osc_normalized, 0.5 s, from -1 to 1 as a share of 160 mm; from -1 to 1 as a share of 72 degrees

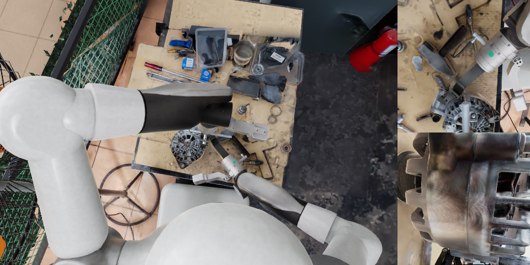R 386 46 73, 69 66 -30, 22 20 95, 23. L 341 49 255, 0 4 -100, -100 3 0, 8. Camera 159 43 1103, 21 3 -98, 14 -99 0

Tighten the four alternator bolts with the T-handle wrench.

[0.000, -0.003, -0.001, 0.000, 0.000, 0.000, 1.00, -0.011, -0.002, -0.020, 0.000, 0.001, -0.004, 1.00]
